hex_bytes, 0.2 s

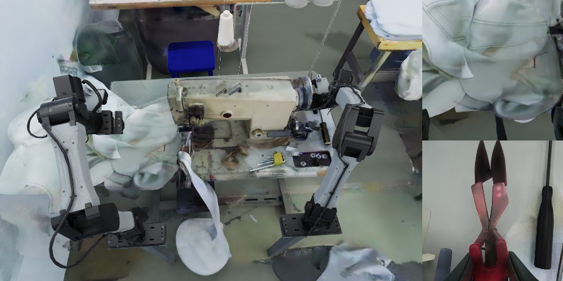R 406 885 706, -26 82 51, 96 16 24, 27. L -344 656 446, -1 89 46, 100 -1 4, 98. Camera 963, -2 86 51, 100 2 0

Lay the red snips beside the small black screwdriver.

8A378294E7F78057F3FFF800800800800800800000
